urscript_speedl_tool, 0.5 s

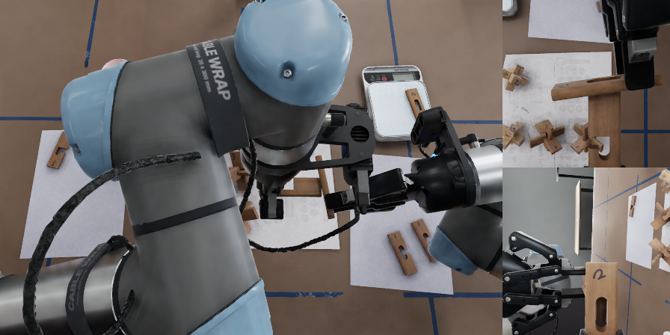R 122 514 135, -96 23 -14, 23 97 2, 28. L 28 509 160, 0 100 0, -1 0 -100, 28. Camera 809, 1 94 34, 100 -1 0

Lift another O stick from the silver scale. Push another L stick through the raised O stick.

speedl(in_tool([0.000, 0.002, 0.008, 0.18, 0.10, 0.02]), a=5) # right
rq_move(254) # right
speedl(in_tool([0.000, 0.000, 0.000, 0.00, 0.00, 0.00]), a=5) # left
rq_move(255) # left
